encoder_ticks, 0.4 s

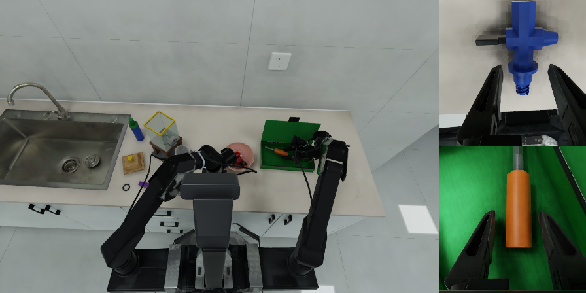R joints -18 137 -95 30 54 -79, 459 -341 21, 32 73 -61, 92 -40 0, 37. L joints -52 137 -115 58 10 -45, 292 2 49, 7 -1 -100, -10 -100 0, 43. Camera -95 -14 981, 52 -1 -85, 0 -100 1
1840,3604,972,2386,2666,1144,37,1456,3609,741,2710,2162,1536,43

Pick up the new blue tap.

1840,3604,972,2386,2666,1144,37,1460,3612,797,2647,2161,1532,44
